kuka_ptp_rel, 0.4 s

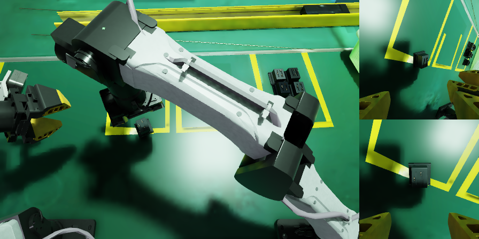R joints 59 144 151 -92 4 35, 258 109 129, 10 5 -99, 41 -91 -1, 53. L joints 20 70 49 -59 46 -16, 242 270 150, 36 -63 -69, 36 -59 72, 60. Camera 52 13 563, 39 0 -92, 0 -100 0

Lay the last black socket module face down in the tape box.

R: PTP_REL {A1 0.12, A2 -0.65, A3 -2.95, A4 2.48, A5 0.07, A6 -0.53}
R: GRIP(52.8)
L: GRIP(60.1)
